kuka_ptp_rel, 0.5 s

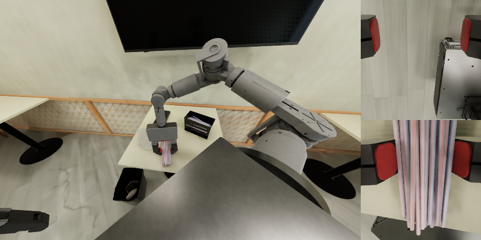R joints 15 95 -41 -58 129 65 80, 508 -202 24, 0 1 -100, -54 -84 -1, 42. L joints -149 -63 125 -110 -74 133 -66, 458 419 173, -1 -3 -100, 0 -100 3, 106. Torso joints 504. Base. Head -38 42. Camera 121 -35 717, 58 -46 -67, -62 -78 0

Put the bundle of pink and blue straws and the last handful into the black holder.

R: PTP_REL {A1 1.18, A2 -0.24, A3 0.45, A4 -0.43, A5 0.64, A6 1.28, A7 -0.31}
R: GRIP(27.2)
